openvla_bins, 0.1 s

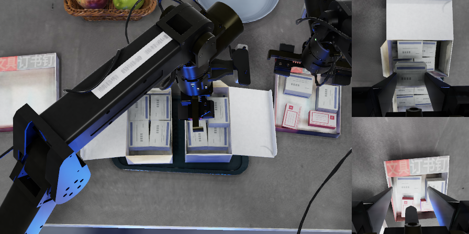R 256 -80 895, 2 26 97, 98 18 -7, 65. L 39 -28 831, 11 38 92, 1 92 -38, 48. Camera 858, 0 -37 -93

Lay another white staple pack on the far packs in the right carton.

128 128 128 128 128 128 190 128 130 133 128 128 128 108
